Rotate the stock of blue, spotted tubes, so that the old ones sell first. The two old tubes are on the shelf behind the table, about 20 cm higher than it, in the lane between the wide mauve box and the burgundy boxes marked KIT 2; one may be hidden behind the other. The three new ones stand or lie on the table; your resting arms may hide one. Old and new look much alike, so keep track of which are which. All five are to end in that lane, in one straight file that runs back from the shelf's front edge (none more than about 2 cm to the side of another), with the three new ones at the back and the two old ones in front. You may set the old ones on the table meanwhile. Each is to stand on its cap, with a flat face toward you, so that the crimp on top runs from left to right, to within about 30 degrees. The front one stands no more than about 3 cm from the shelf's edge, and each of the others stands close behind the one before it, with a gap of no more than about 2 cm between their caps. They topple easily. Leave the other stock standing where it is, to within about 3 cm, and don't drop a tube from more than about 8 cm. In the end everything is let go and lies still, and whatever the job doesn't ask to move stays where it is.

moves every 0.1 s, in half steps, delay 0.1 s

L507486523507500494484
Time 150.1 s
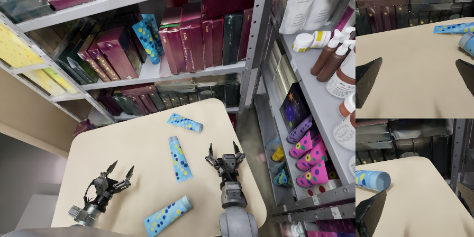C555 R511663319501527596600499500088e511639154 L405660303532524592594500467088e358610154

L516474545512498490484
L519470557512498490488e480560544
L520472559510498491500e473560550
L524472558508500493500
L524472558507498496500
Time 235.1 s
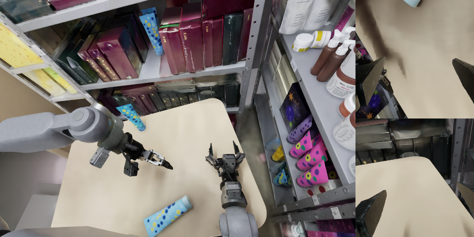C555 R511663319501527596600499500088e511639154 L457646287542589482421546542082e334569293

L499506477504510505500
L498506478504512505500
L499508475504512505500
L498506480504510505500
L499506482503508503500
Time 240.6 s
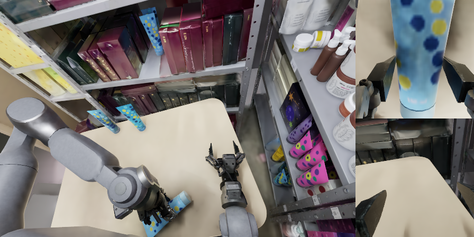C555 R511663319501527596600499500088e511639154 L457672260516598488447519582057e367578310

L508448554484474475490
L508454556484474475490
L508458560485474477490
L508462556485476477490
L508464560485478477490
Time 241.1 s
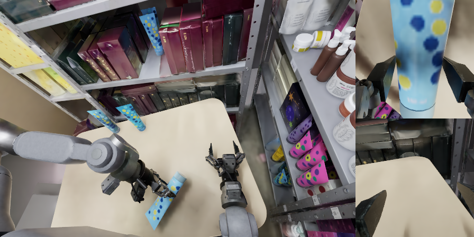C555 R511663319501527596600499500088e511639154 L458661274540590480437542565057e340577297

L505468559485478477490
L504468561485476477490e448498453
L501468560485476477490e455496455
L501470565485476477490
L500472563483476478490
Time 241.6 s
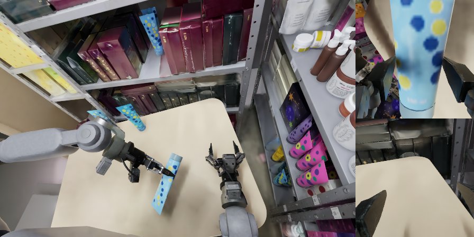C555 R511663319501527596600499500088e511639154 L459652288561576478437564544057e326578285

L500472563483476478490
L500470563482474476490
L498470563482474474490
L498472563484476475490
L498474563484476475490
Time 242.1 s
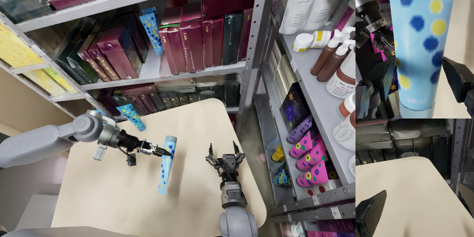C555 R511663319501527596600499500088e511639154 L459645303580558483446581520057e320581277

L498474563482474474490
L496476562482474474490
L494476562482476476490e493502490
L495476560482476476490e496504493
L493480561484476475490
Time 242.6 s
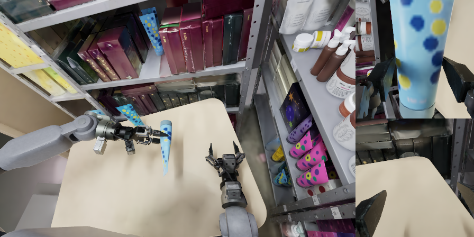C555 R511663319501527596600499500088e511639154 L459638319593536494464593496057e317584273

L492480557482476476490
L492480557482476476490
L492476557484476474490
L491480555484476474490
L491482555484476475490
